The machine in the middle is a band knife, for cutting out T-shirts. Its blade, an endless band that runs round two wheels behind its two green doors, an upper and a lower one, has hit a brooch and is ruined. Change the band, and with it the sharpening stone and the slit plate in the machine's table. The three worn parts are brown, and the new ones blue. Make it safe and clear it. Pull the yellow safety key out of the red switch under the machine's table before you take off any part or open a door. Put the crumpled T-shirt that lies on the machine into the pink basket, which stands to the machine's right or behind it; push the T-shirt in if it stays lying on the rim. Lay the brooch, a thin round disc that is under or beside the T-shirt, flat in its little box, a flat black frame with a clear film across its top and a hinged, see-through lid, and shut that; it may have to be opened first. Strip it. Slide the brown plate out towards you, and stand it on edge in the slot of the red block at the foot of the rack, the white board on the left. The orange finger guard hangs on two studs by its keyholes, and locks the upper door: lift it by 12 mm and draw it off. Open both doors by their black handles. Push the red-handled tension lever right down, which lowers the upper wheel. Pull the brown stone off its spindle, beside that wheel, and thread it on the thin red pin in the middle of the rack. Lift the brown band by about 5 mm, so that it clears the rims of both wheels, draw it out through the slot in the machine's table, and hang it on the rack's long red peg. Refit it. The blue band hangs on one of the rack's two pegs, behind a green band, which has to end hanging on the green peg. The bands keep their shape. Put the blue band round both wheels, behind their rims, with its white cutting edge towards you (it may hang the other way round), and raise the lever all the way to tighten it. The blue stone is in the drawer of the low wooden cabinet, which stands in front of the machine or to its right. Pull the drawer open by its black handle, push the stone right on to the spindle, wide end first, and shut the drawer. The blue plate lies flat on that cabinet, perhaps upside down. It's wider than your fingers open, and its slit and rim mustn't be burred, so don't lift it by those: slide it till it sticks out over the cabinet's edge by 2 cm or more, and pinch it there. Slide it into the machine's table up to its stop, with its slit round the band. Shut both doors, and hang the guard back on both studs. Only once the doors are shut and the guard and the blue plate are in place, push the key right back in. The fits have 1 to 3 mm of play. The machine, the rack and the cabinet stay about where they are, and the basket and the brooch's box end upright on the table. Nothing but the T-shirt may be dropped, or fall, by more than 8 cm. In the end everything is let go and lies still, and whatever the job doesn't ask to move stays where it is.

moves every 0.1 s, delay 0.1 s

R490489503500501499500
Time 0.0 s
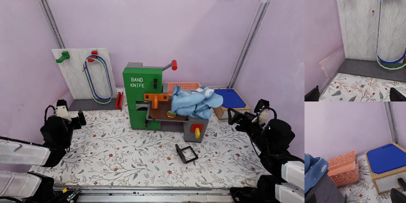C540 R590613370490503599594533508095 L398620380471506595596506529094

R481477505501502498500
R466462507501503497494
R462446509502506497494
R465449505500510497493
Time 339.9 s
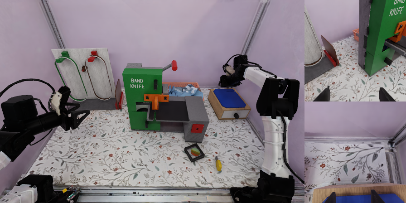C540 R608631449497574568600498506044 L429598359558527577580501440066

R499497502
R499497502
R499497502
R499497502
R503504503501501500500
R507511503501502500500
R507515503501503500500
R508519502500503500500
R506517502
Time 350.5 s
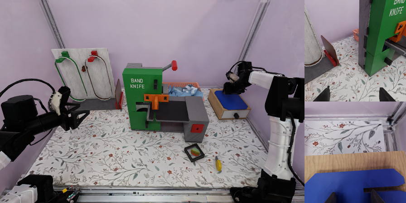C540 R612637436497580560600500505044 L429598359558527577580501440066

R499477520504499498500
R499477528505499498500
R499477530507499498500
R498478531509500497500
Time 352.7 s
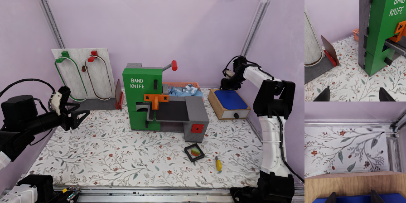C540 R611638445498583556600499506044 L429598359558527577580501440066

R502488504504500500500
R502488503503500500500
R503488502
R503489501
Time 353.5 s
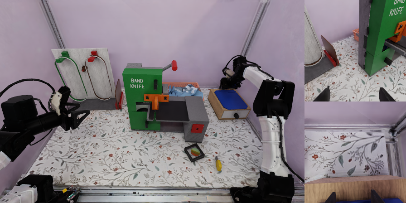C540 R611637447498581558600498506044 L429598359558527577580501440066

R501494499
R500495499
R500495499
R499496499
R500496499
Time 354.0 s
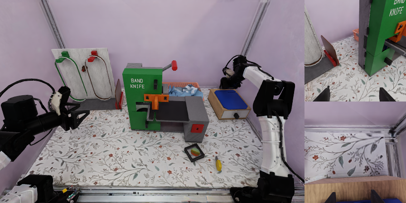C540 R611636447498581559600498506044 L429598359558527577580501440066

R499497498
R500497498
R500497499
R500497499
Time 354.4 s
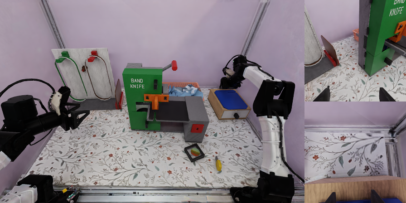C540 R611636447498581559600498506044 L429598359558527577580501440066

R499497500
R499497500
R500497500
hold
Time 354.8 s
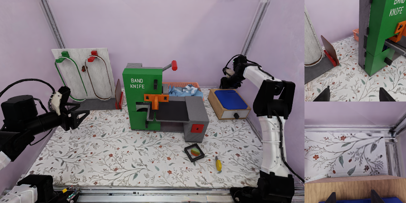C540 R611635447498581559600498506044 L429598359558527577580501440066

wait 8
R499504501
R500506501
R500508502
R500511503
R500513503
R500515503
R501518503
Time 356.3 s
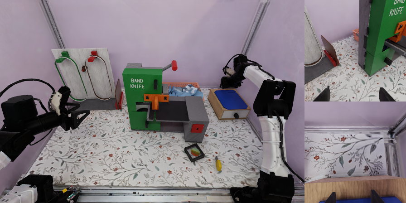C540 R611635447498581559600498506044 L429598359558527577580501440066

R501521502
R501522502
R500522502
R500519502
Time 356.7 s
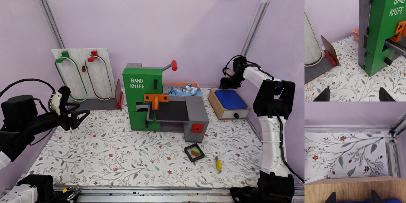C540 R611636447498580559600498506044 L429598359558527577580501440066

R500518502
R500516501
R500514502
R501514498
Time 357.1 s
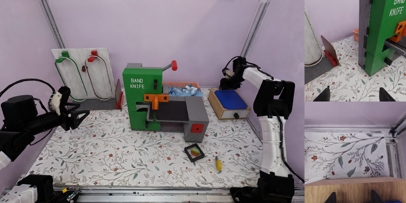C540 R611637447498580560600498506044 L429598359558527577580501440066

R502515493
R502513489
R502509485
R502510483
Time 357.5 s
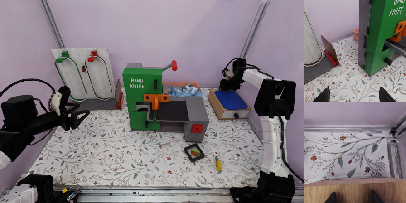C540 R611639447498579561600498506044 L429598359558527577580501440066

R503511483
R504511482497500500500
R504512481496500500500
R504513480496500500500
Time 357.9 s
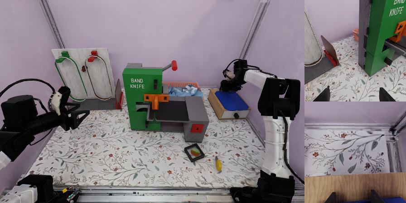C540 R610638444498578562600498506044 L429598359558527577580501440066

R504513480495500500500
R504514481495500500500
R504514481495501500500
R504515483495500500500
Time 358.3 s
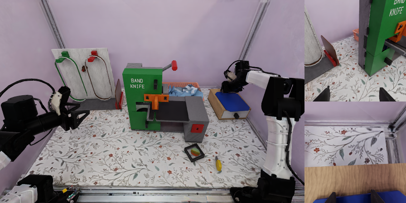C540 R610637441498578562600498506044 L429598359558527577580501440066

R504515483495500500500
R504515484495500500500
R504515484496500500500
R504515486495500500500
